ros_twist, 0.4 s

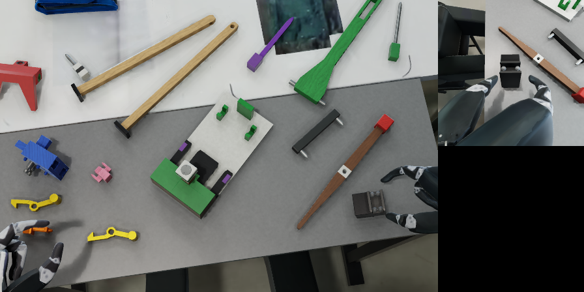R 334 -269 56, 3 67 -74, 100 -4 1, 50, tips 21 86 175, 22 153 191, 2 93 123, -16 98 125, -34 101 121. L 319 249 160, 46 -88 -7, 76 35 54, 30, tips 12 90 169, 14 141 181, 20 94 118, 37 92 111, 53 94 119. Camera 182 26 1018, 27 -3 -96, -11 -99 0

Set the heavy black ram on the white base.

right_twist: {linear: {x: 0.000, y: 0.008, z: -0.016}, angular: {x: 0.00, y: 0.00, z: 0.00}}
right_gripper: {position: 0.055}
right_thumb: {thumb_x: 0.000, thumb_y: 0.000, thumb_z: 0.000}
right_index: {index_x: 0.000, index_y: 0.000, index_z: 0.000}
right_middle: {middle_x: 0.000, middle_y: 0.000, middle_z: 0.000}
right_ring: {ring_x: 0.000, ring_y: 0.000, ring_z: 0.000}
right_little: {little_x: 0.000, little_y: 0.000, little_z: 0.000}
left_twist: {linear: {x: 0.000, y: 0.000, z: 0.000}, angular: {x: 0.00, y: 0.00, z: 0.00}}
left_gripper: {position: 0.034}
left_thumb: {thumb_x: 0.000, thumb_y: 0.000, thumb_z: 0.000}
left_index: {index_x: 0.000, index_y: 0.000, index_z: 0.000}
left_middle: {middle_x: 0.000, middle_y: 0.000, middle_z: 0.000}
left_ring: {ring_x: 0.000, ring_y: 0.000, ring_z: 0.000}
left_little: {little_x: 0.000, little_y: 0.000, little_z: 0.000}
